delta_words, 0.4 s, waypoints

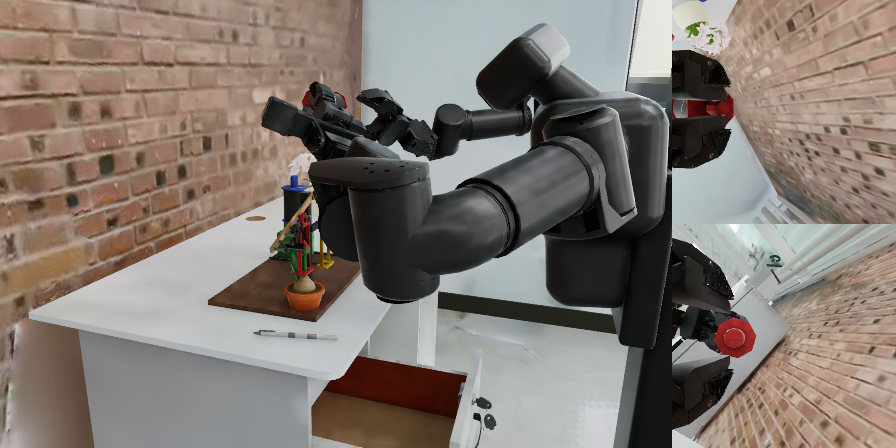R 33 74 1191, -67 -33 -66, -63 73 27, 49. L -50 55 1069, -26 -27 93, 44 -89 -13, 16. Camera 423, 0 27 96, 100 0 0

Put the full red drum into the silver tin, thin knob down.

R left 2 down 1 near 2 tipaway 0 close 10 L right 1 up 2 away 1 tipaway 0 close 16
